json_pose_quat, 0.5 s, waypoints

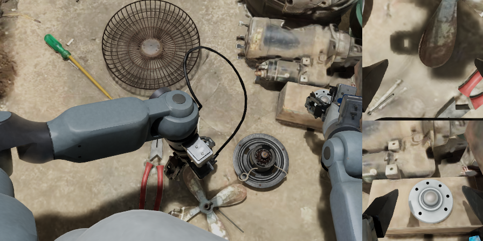R 621 -155 133, 69 14 -71, 21 -98 1, 79. L 328 93 64, -8 -19 -98, -88 47 -3, 97. Camera 87 23 1203, 29 12 -95, 39 -92 0
{"right": {"position": [0.621, -0.155, 0.133], "rotation": [0.036, -0.919, -0.097, -0.381], "gripper": 0.079}, "left": {"position": [0.328, 0.093, 0.064], "rotation": [0.083, 0.509, -0.855, 0.064], "gripper": 0.097}}

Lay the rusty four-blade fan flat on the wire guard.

{"right": {"position": [0.605, -0.148, 0.147], "rotation": [0.038, -0.920, -0.098, -0.379]}, "left": {"position": [0.311, 0.097, 0.050], "rotation": [0.061, 0.484, -0.872, 0.034], "gripper": 0.101}}
